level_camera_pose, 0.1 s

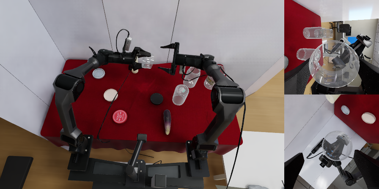R 103 658 602, -90 25 36, -10 68 -73, 98. L 18 679 604, 96 27 13, 27 -96 0, 86. Camera 976, 0 87 50, 100 0 0
R526664401410525536490568427098 L505670401596527513527404500086

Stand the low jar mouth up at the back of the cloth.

R520664401409521535487567427100 L506664403598517514517401501073
